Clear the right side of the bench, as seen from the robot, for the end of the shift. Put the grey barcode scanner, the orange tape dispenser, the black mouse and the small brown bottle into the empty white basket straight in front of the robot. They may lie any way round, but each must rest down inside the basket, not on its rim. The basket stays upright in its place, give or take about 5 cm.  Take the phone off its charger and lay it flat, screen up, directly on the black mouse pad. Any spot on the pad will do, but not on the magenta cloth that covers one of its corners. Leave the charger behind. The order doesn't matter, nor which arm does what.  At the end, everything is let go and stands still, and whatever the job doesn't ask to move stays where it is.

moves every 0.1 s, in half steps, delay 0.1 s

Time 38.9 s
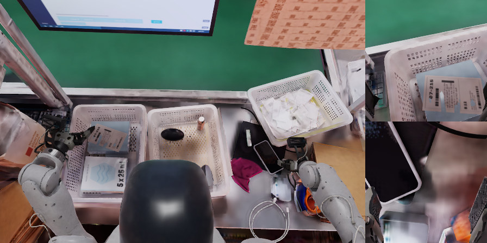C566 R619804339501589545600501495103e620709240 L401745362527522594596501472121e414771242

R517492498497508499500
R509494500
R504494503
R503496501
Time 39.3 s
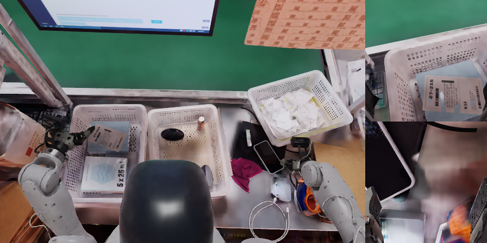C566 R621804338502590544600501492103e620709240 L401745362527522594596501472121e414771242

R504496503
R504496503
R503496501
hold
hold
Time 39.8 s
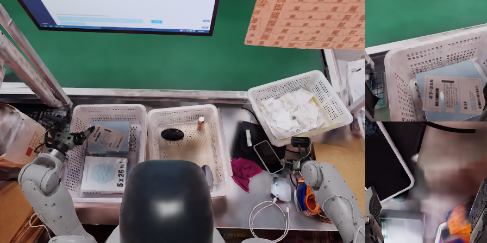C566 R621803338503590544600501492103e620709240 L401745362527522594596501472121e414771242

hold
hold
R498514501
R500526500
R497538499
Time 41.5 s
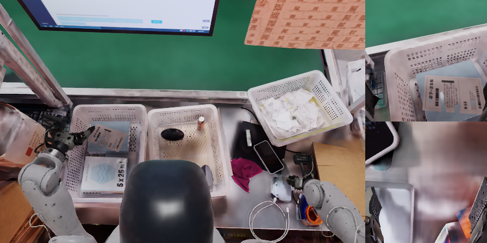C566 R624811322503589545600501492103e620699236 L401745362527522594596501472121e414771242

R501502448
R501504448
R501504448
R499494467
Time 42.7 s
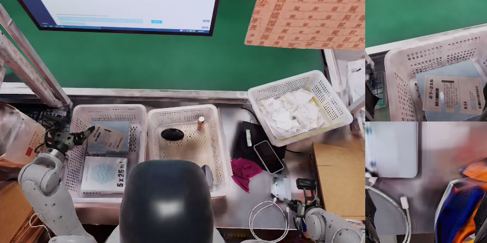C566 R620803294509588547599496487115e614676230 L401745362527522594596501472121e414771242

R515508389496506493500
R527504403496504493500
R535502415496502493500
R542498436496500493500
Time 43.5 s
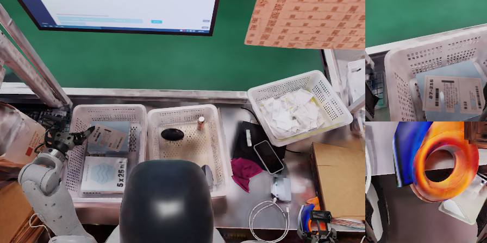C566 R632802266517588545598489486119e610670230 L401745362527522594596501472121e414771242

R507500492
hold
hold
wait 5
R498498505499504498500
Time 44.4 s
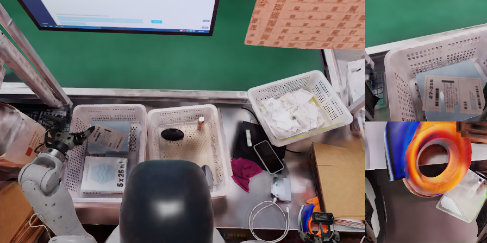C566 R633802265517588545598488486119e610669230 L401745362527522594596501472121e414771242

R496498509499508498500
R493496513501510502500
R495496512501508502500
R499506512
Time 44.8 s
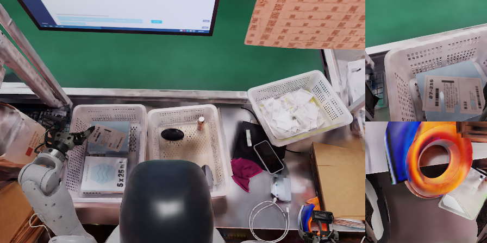C566 R632802266519588543597488481119e610670230 L401745362527522594596501472121e414771242

R504516512
R506526512
R507528514
R505530515
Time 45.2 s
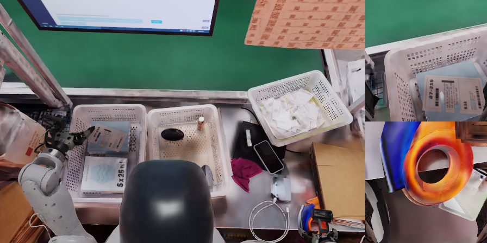C566 R634806268520588543597488480119e612673230 L401745362527522594596501472121e414771242

R505530515
R505530515
R507530514
R506526512
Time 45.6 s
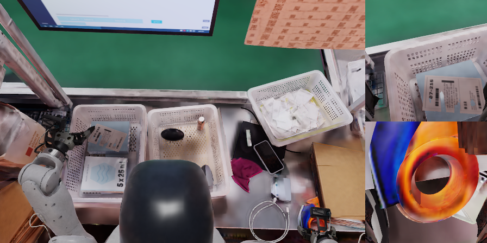C566 R635811270520588543597488481119e615678231 L401745362527522594596501472121e414771242

R504522512
R502512508500502500460
R498504505500502500460
R497500504500500500460
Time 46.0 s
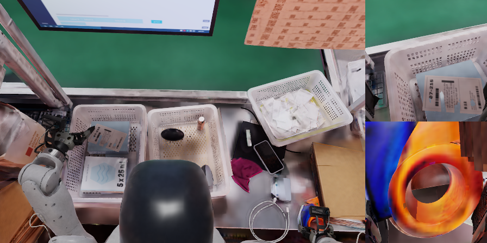C566 R636814271520588543597487480108e616681231 L401745362527522594596501472121e414771242

R497500504501500502460
R499500503501500502460
R499500503500500500460
R495494503
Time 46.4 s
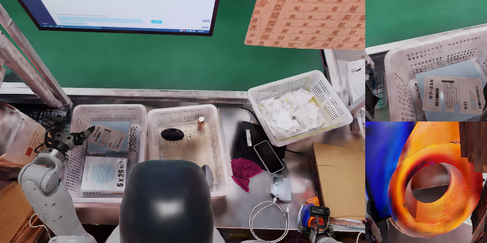C566 R636814271520588543597487480107e616681231 L401745362527522594596501472121e414771242

R489486505
R485476505
R485468505
R482464505
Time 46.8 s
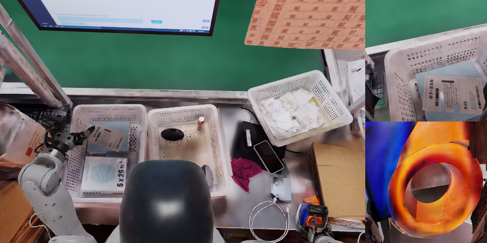C566 R633811272520588543597488480107e615679231 L401745362527522594596501472121e414771242

R480460506
R489472505
R499488503
R503496501
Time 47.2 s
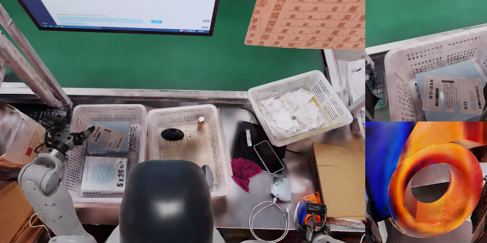C566 R629806273520588543597488480107e612673230 L401745362527522594596501472121e414771242

hold
hold
R504498500
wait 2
R482488514501492502490
R461478529502484504490
R436466546502474508490
R422458553502470508490
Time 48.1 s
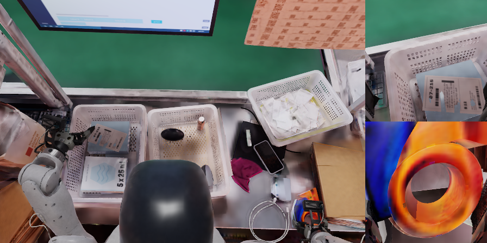C566 R622802278513588545599491490107e610670230 L401745362527522594596501472121e414771242

R414448564504466507490
R406446566503464510490
R405444569503462510490
R405444569505462509490
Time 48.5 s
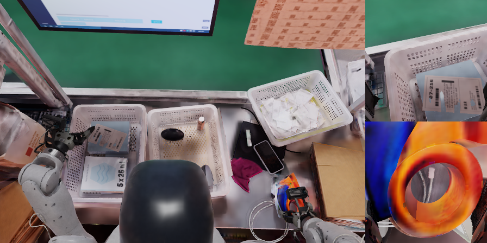C566 R604792291495588547599497515107e607664230 L401745362527522594596501472121e414771242

R404444571504462507490
R403446570504460507490
R401446570506460508490
R400448569505462506490
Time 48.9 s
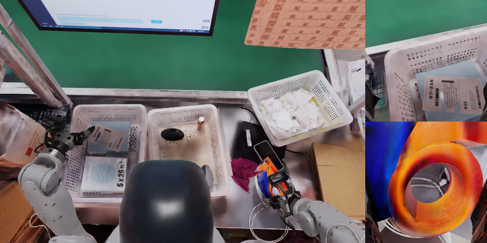C566 R585781304479587545591501541107e606664230 L401745362527522594596501472121e414771242

R392452566505464504490
R390454565506462504490
R382464560504462500490
R381472558505464497490
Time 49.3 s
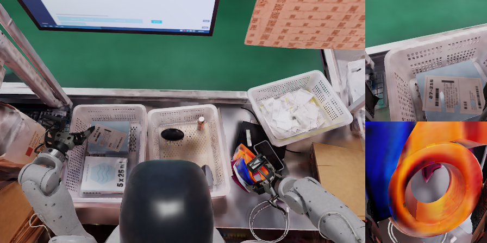C566 R564773317468586540578500563107e611671235 L401745362527522594596501472121e414771242

R374478557506464495490
R376482556507464492490e531604596
R371488555506464495490e485522633
R369500556504462491490e438454664
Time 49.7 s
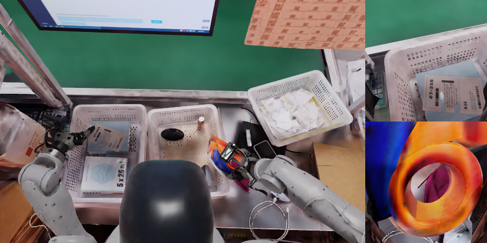C566 R543768328465586537562492578107e613682253 L401745362527522594596501472121e414771242

R362522555501456488490e406440680
R370542548500456487490
R402570545497464490490
R416586547497468495490
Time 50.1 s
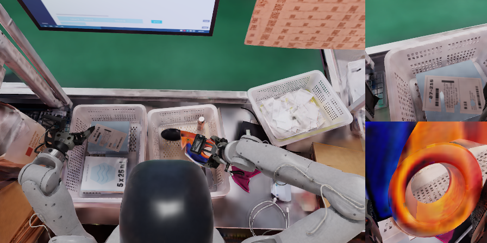C566 R518774340461588528538487592107e598677281 L401745362527522594596501472121e414771242

R438600541496474497490
R447600533496478497490
R465592520496484497490
R474582511497488499490
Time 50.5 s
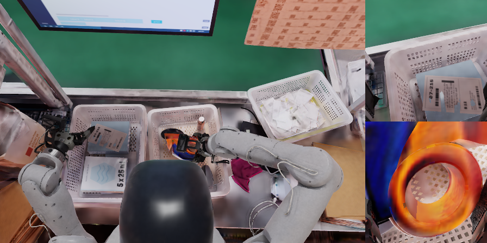C566 R508792347459589521523488597107e584685297 L401745362527522594596501472121e414771242

R486566503497494499490
R491554500
R496538500
R499528498
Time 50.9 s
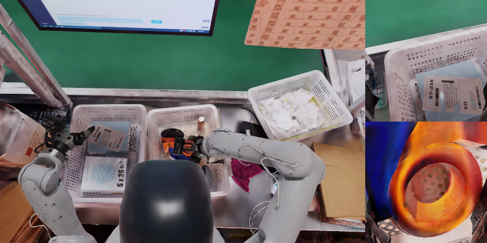C566 R505803348459589518520489597107e579692302 L401745362527522594596501472121e414771242

R502514499500500500514
R502506499500500500513
R503502501500500500512
hold
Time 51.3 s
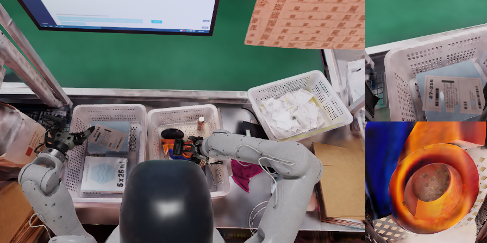C566 R505804348459589518520489597118e578693302 L401745362527522594596501472121e414771242

hold
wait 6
R504480498
R510458497
R512426501
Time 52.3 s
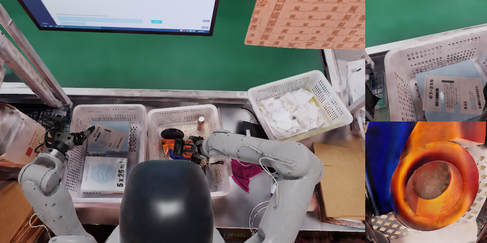C566 R506802347459589518520489597119e579691301 L401745362527522594596501472121e414771242

R513406503498500501500
R509386509
R507376514498498501500
R504382516
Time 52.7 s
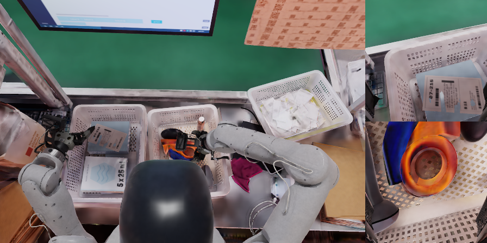C566 R508781347459590514519493598119e584680295 L401745362527522594596501472121e414771242

R502392517501498502500
R503410514
R501420515499500503500
R501438511
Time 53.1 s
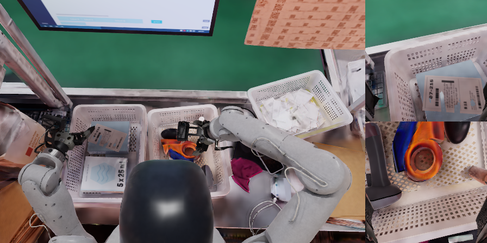C566 R509763349458590512517495598119e585672290 L401745362527522594596501472121e414771242

R501450511
R500472504
R499488503e504504500
Re505508502
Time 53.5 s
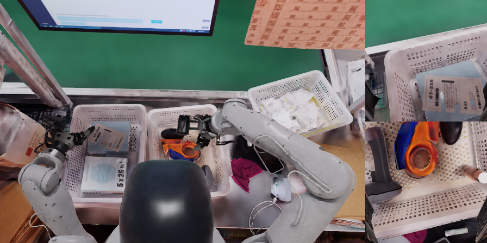C566 R509757350458590513518494598119e585670288 L401745362527522594596501472121e414771242

hold
hold
hold
hold
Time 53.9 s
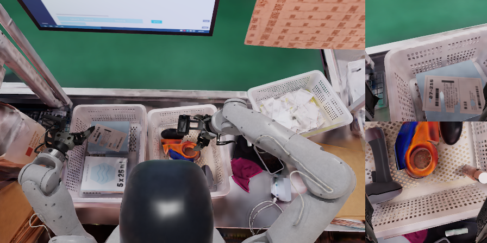C566 R509757350458590513518494598119e586670288 L401745362527522594596501472121e414771242

hold
hold
hold
hold
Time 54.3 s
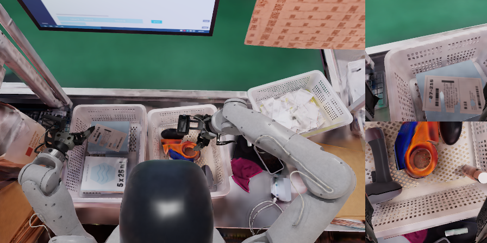C566 R509757350458590513518494598119e586670288 L401745362527522594596501472121e414771242

hold
hold
hold
hold
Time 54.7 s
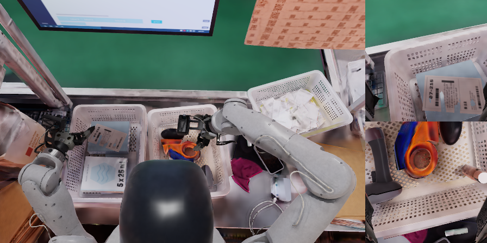C566 R509757350458590513518494598119e586670288 L401745362527522594596501472121e414771242

hold
hold
hold
hold
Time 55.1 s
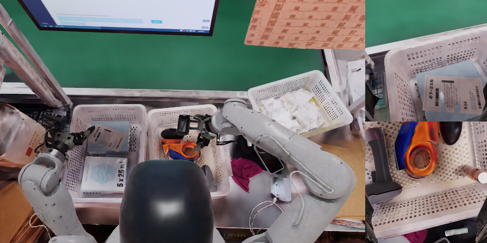C566 R509757350458590513518494598119e586670288 L401745362527522594596501472121e414771242

done
